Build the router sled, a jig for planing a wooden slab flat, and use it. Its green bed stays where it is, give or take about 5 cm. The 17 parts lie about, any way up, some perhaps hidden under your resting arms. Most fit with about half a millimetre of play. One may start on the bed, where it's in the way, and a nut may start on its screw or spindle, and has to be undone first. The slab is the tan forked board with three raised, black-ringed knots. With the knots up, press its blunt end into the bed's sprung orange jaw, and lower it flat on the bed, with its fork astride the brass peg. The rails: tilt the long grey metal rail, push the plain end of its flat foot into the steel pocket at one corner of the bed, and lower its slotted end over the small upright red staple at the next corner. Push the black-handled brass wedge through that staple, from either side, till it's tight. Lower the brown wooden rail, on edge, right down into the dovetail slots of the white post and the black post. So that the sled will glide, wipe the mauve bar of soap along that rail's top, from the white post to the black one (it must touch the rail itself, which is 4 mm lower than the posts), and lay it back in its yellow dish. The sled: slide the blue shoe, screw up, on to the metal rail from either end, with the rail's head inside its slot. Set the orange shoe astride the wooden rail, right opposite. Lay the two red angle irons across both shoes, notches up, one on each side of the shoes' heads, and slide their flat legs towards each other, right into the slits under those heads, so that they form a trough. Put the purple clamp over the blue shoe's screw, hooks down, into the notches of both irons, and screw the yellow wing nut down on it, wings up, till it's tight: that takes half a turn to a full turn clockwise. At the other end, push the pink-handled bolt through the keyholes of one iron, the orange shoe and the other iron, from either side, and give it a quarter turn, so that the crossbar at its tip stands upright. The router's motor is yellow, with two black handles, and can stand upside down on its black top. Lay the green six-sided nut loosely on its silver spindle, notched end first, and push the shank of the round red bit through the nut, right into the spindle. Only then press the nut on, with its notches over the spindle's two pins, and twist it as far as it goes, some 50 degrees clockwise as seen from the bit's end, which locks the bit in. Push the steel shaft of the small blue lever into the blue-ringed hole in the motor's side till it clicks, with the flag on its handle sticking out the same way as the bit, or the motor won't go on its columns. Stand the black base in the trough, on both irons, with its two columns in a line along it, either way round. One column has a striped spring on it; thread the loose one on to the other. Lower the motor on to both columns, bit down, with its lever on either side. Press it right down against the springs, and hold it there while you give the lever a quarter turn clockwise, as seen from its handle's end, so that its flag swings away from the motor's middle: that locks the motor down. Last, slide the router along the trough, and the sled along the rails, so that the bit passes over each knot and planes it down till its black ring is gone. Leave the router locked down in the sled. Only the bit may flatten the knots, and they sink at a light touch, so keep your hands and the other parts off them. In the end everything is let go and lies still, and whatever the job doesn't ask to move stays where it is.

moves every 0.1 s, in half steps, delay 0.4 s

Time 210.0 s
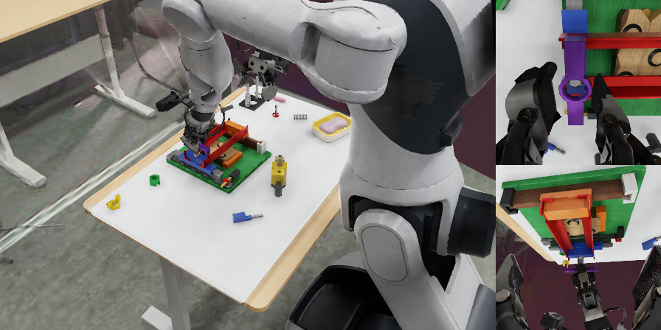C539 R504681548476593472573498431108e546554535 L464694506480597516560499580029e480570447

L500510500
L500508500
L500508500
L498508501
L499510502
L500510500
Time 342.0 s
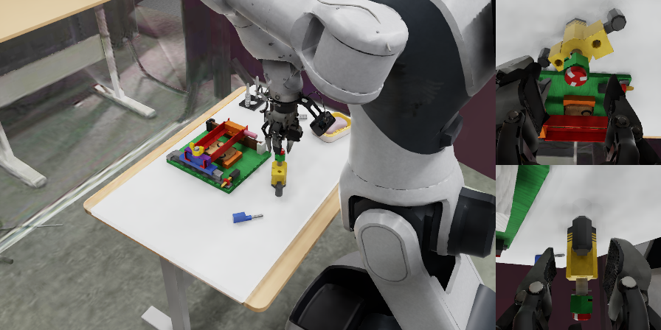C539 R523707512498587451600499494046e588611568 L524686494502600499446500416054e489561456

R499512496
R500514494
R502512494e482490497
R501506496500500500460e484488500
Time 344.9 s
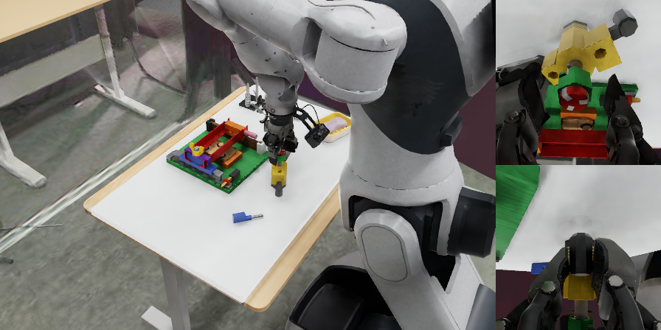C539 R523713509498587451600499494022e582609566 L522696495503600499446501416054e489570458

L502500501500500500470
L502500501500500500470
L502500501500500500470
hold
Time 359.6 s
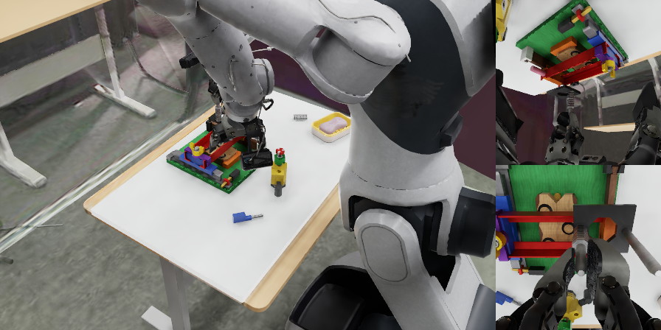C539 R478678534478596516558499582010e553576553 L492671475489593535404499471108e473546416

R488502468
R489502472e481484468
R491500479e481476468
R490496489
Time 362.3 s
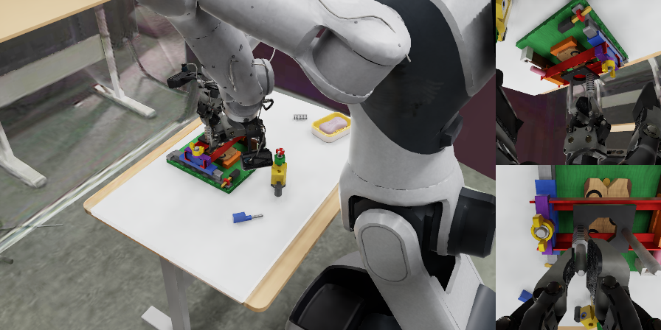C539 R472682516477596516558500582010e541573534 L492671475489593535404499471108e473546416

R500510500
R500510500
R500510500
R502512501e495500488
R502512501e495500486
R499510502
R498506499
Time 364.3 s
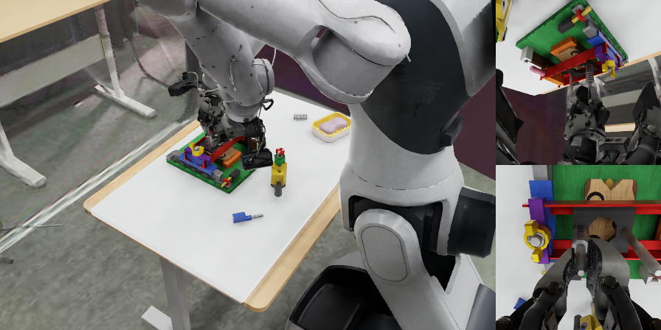C539 R472689516477596516558500581010e540576532 L492671475489593535404499471108e473546416

hold
hold
R502502501501498498525
R502502501501498498525
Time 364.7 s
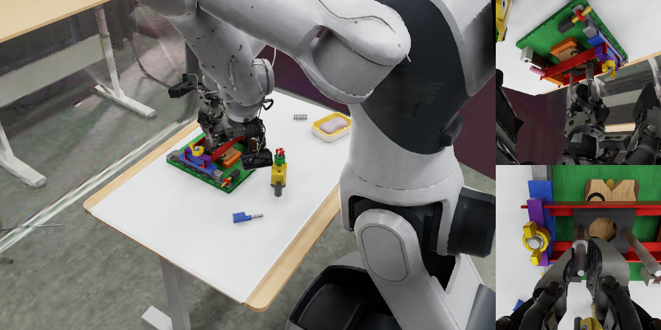C539 R472690516477596516558500581010e540577531 L492671475489593535404499471108e473546416

R502500501500500500520
R501500498500500500505
hold
hold
hold
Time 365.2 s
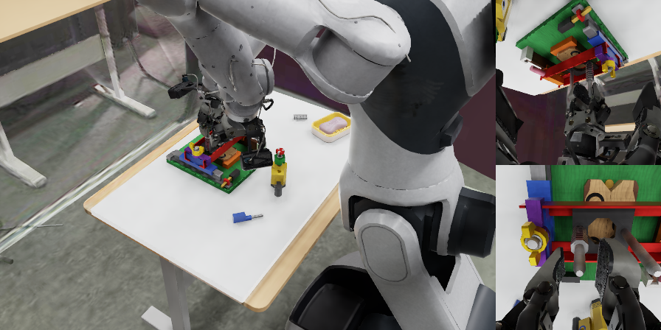C539 R472690516478596517557499582031e540577531 L492671475489593535404499471108e473546416

R505472495
R511444490500502500500
R522428510498498499520
R536430528497492495520
R547456550496488491513
R549482556497486489500
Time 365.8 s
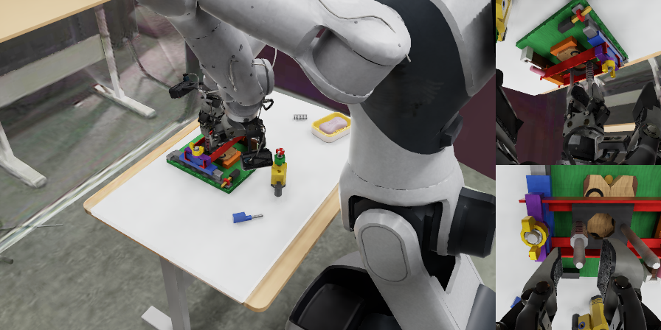C539 R473688515478596517557499582034e541574532 L492671475489593535404499471108e473546416

R554496562497488487500
R551506559497490489500
R549516558498490491500
R552524555497488489500
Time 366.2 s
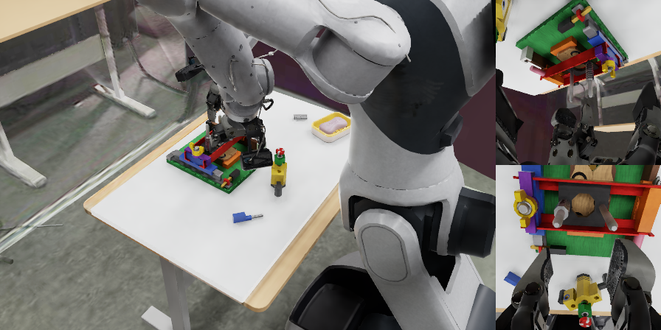C539 R481678520482598513551499586053e545563538 L492671475489593535404499471108e473546416

R550526553497488489500
R550528554497490489500e520514534
R550530553497488489500e520518534
R551532551495490488500
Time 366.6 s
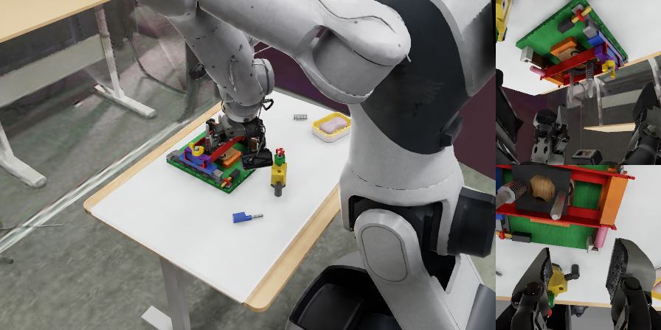C539 R491680531488599509543497590053e549560544 L492671475489593535404499471108e473546416

R550532553497490489500
R550532553499490489500
R551532551497488487500
R551530551497488489500e518524527
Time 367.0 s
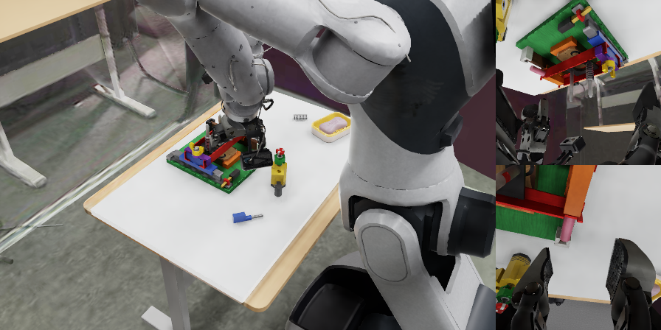C539 R500686541496600505533496594053e552562549 L492671475489593535404499471108e473546416

R550530554497490489500e521526530
R551532549495490488500
R549532550497490489500
R551532551497490489500
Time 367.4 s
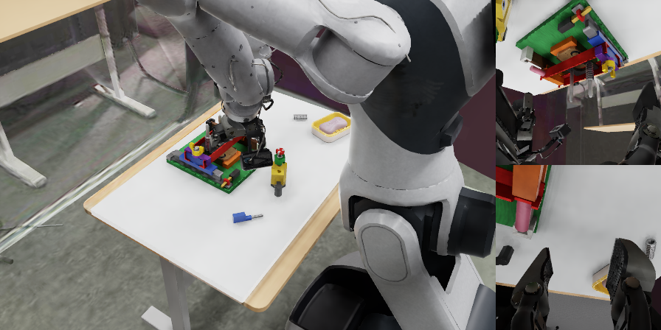C539 R510692550503600504523496597053e554565553 L492671475489593535404499471108e473546416

R550530553497488489500
R552530553497488489500
R547530548499490489500e519532522
R533520531500496494500e518526517
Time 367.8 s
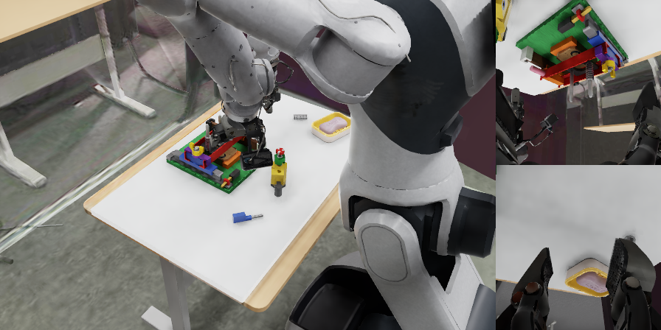C539 R520698560511599501514497599053e557570557 L492671475489593535404499471108e473546416

R522516518497498497500
R519514522497494495500
R524514525498494493500
R522512520
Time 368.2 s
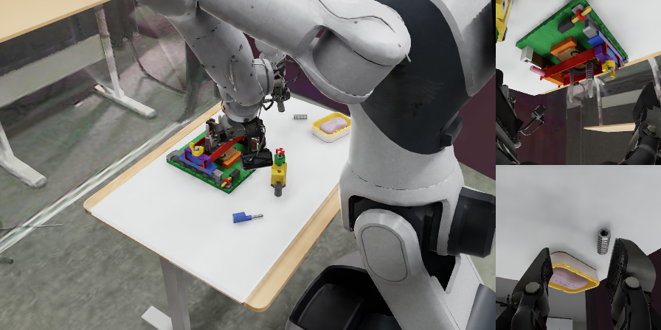C539 R529703570518598501506498600053e559575560 L492671475489593535404499471108e473546416

R516510517499498498500
R513508514
R512508511501498498500
R512506511501498496500
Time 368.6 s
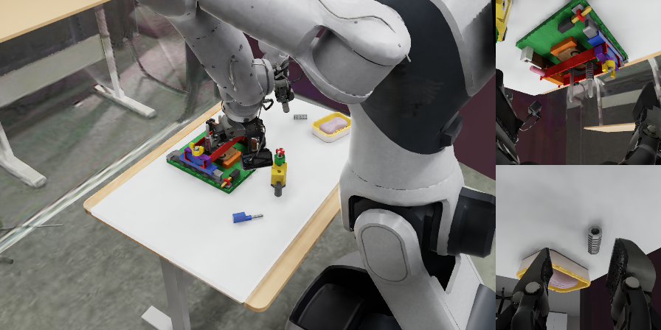C539 R533706573521598500502500600053e560578561 L492671475489593535404499471108e473546416

R510506511
R510506511499498498500
R507504506
R505502503
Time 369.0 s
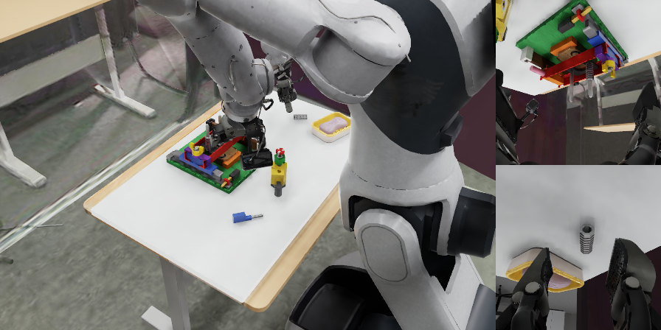C539 R536707576523597500500500600053e561580561 L492671475489593535404499471108e473546416

hold
hold
hold
R514514502500500500489
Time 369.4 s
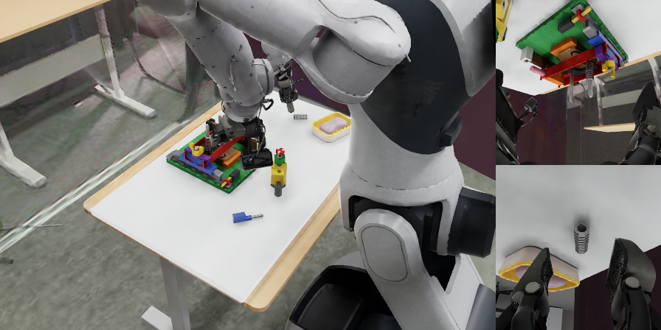C539 R537708577524597500499501600053e561581561 L492671475489593535404499471108e473546416

R522526502500500500489
R523522500500500500493
R515520500
R510520501
R508516500
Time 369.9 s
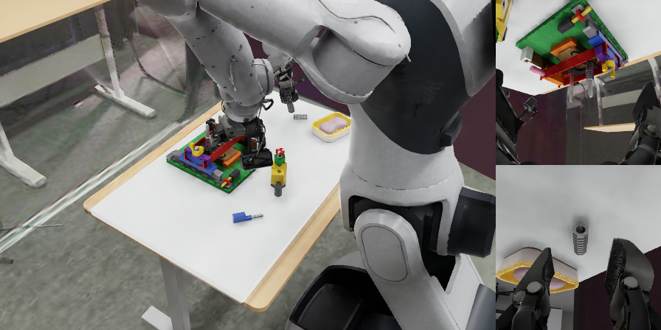C539 R538710578524597500499500600047e561582562 L492671475489593535404499471108e473546416

R506512502
R503512503
R504514501
R504514501
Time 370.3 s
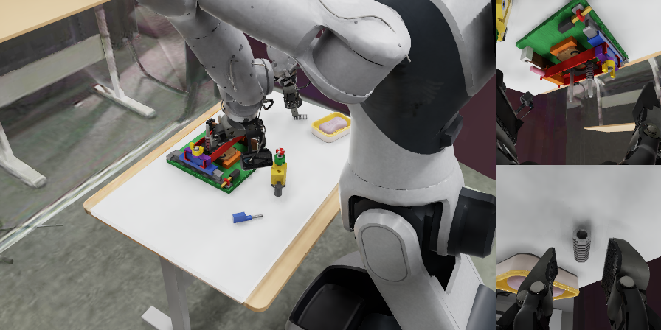C539 R541714577524597500499501600044e562584562 L492671475489593535404499471108e473546416

R502514501
R502514499
R501510498
R499504498500500500460
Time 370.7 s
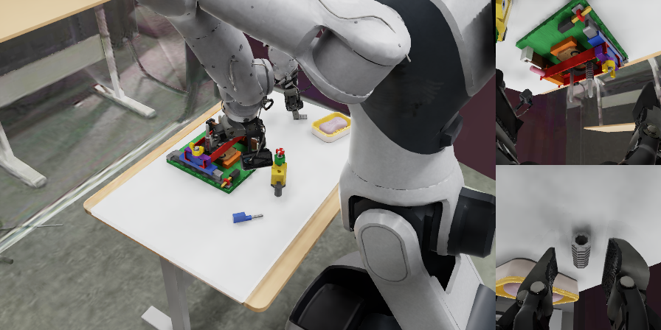C539 R542716578524597500499500600044e562587562 L492671475489593535404499471108e473546416

R496500499500500500460
R498500499500500500469
R498500499500500500483
R499500498500500500483
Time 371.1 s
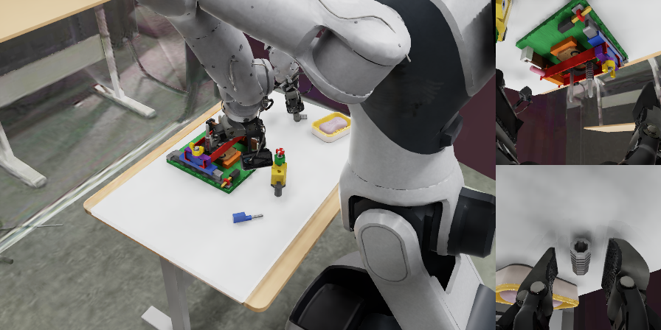C539 R543719578524597500499500600037e562588561 L492671475489593535404499471108e473546416

R497500497500500500483
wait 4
R497470497
R495440497499500504490
R471434486499498520490
R454444471500498533490
R450450456496498538490e546440529
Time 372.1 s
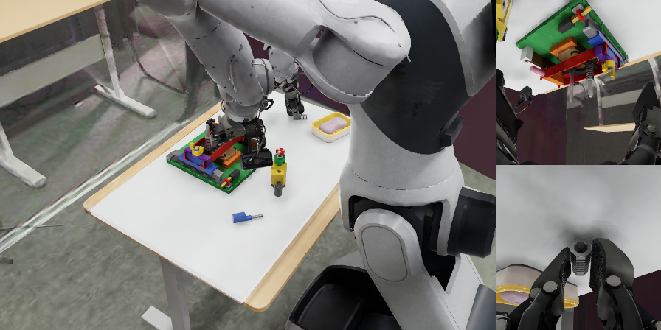C539 R543718577525597500499500600018e562587562 L492671475489593535404499471108e473546416

R444452454494498540490e552454530
R442454452494498540490
R444456454494498538490
R446454453494498538490
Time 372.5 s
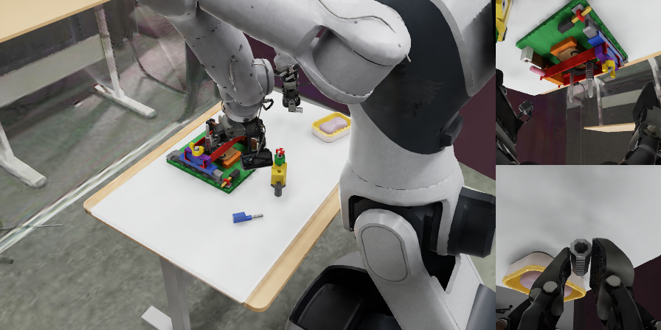C539 R536707573509600500497500600018e566575565 L492671475489593535404499471108e473546416

R446454455496498540490
R448456455496498538490e546498520
R450460456495498536490e542508519
R466472470496500524490
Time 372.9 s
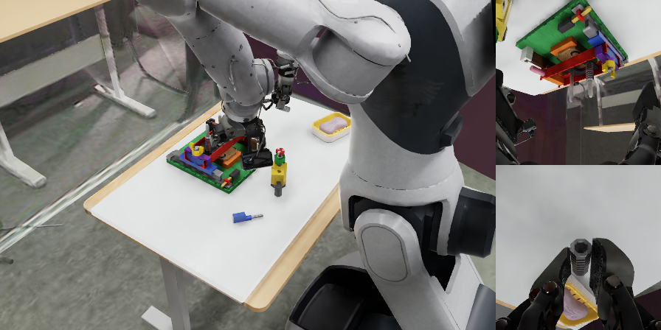C539 R524699564481598497495502600018e574568569 L492671475489593535404499471108e473546416

R467472469496498524490
R452464461497498534490
R448460453496498538490
R454462453495496536490
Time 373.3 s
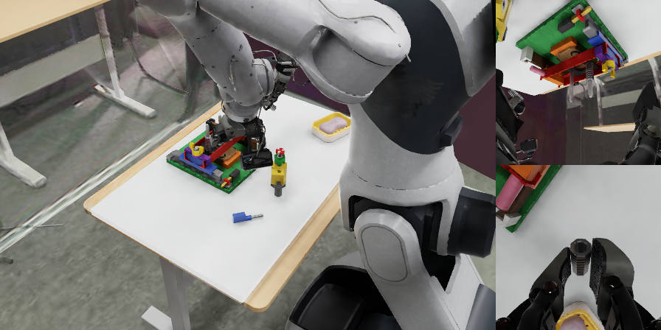C539 R514691555457590494492503600018e581567573 L492671475489593535404499471108e473546416

R469476469496498522490e516522508
R467474469496498524490e514528508
R454464461495498534490
R450460454494498538490
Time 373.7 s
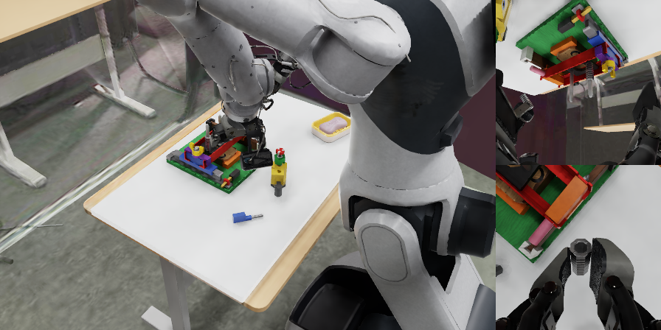C539 R504684548437577492490502599018e584569574 L492671475489593535404499471108e473546416

R452464454495498536490
R469478469496498522490
R467476469498498522490
R452462463497498534490e493546496
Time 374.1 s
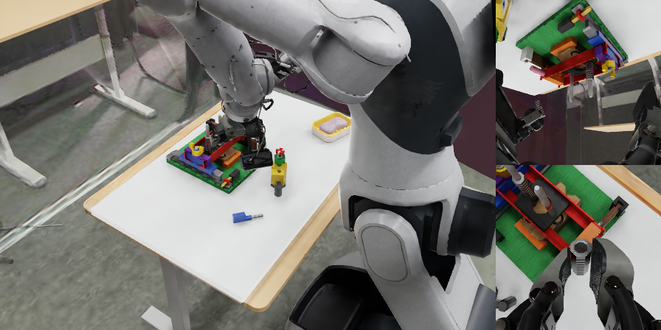C539 R495677541422562489488502599018e586574575 L492671475489593535404499471108e473546416

R461478461496496530490e491552494
R477502475496498515490
R485508486497500510490
R485502486499500510490
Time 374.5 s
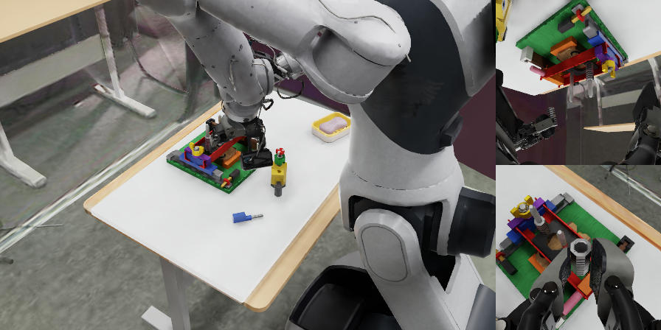C539 R487670534411544487486501599018e584580574 L492671475489593535404499471108e473546416

R488502489500498508490
R488502489500498508490
R486500490499500510490
R489502487498500508490
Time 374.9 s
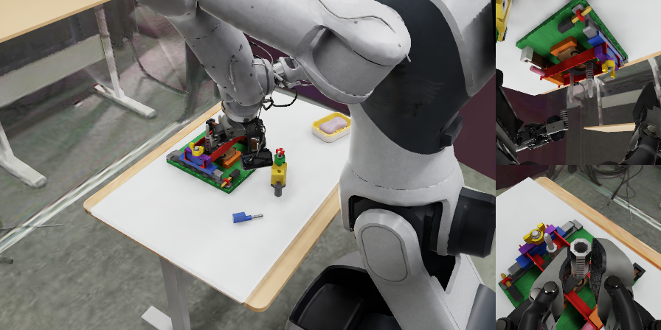C539 R482669530407532485485501599018e582588573 L492671475489593535404499471108e473546416

R492502492
R497500497
R498496499
hold
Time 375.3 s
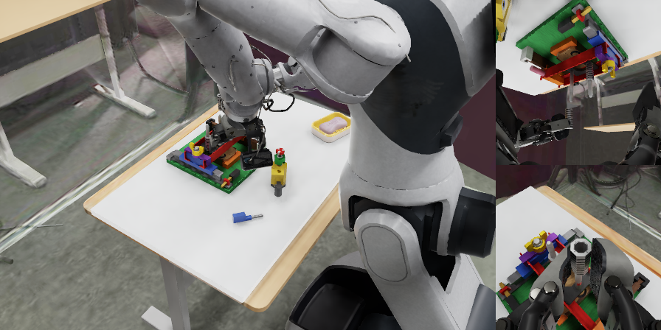C539 R479669528405527485485501599018e580591572 L492671475489593535404499471108e473546416

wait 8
R500506500
R501512498
R501518498
R501516496502500499490
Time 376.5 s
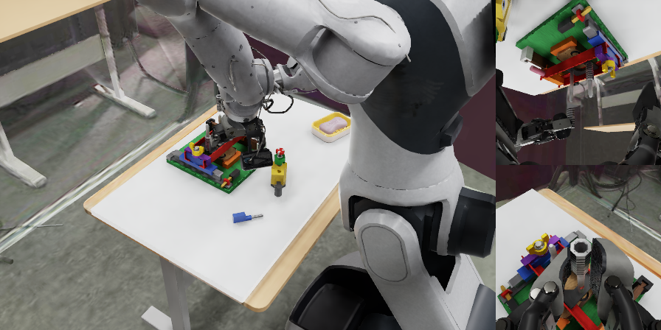C539 R479669527405526485484501599018e579592571 L492671475489593535404499471108e473546416

R501510498
R501506498
R500504500
R500504500
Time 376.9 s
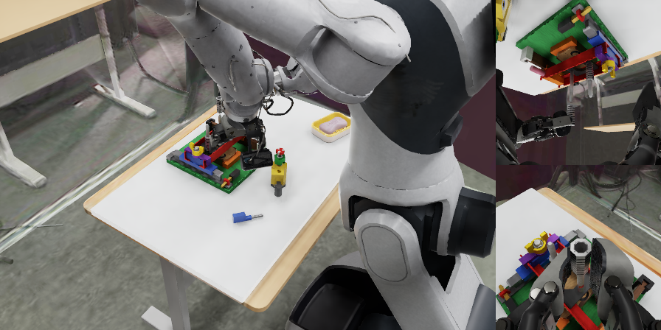C539 R479671527405526485485501599018e579593571 L492671475489593535404499471108e473546416

R502504501
R502504501
R500504500
hold
R502504499
R502504499
R502504499
hold
R500504500
hold
hold
R502504499
R502504499
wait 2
R500506500
R500508500
R500510500
R500510500
R502510499
